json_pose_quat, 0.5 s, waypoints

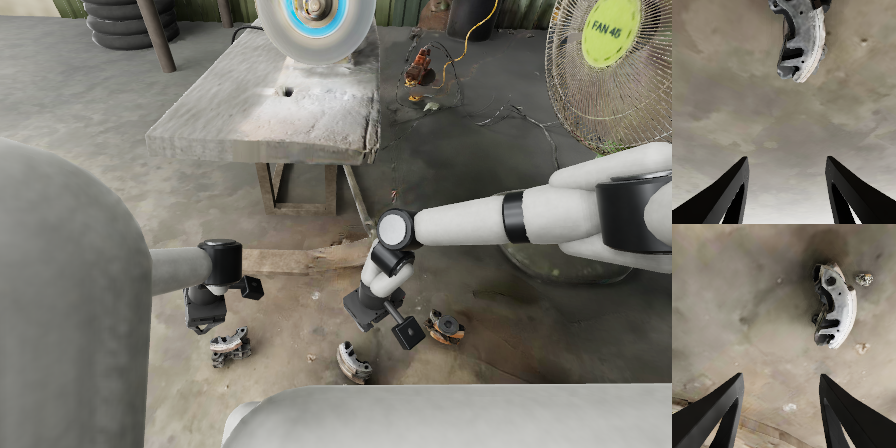R 393 -13 155, 3 0 -100, -59 81 -2, 48. L 393 332 155, -11 33 -94, -93 -36 -2, 48. Base. Camera 64 61 775, 69 -1 -72, -1 -100 0
{"right": {"position": [0.393, -0.013, 0.155], "rotation": [0.012, -0.312, 0.950, -0.006], "gripper": 0.048}, "left": {"position": [0.393, 0.332, 0.155], "rotation": [0.108, -0.813, 0.554, 0.143], "gripper": 0.048}, "base": [0.000, 0.000, 0.000]}

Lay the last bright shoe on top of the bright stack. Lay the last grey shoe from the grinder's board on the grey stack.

{"right": {"position": [0.391, -0.011, 0.155], "rotation": [0.010, -0.313, 0.950, -0.003], "gripper": 0.049}, "left": {"position": [0.390, 0.332, 0.154], "rotation": [0.105, -0.813, 0.554, 0.146], "gripper": 0.049}}
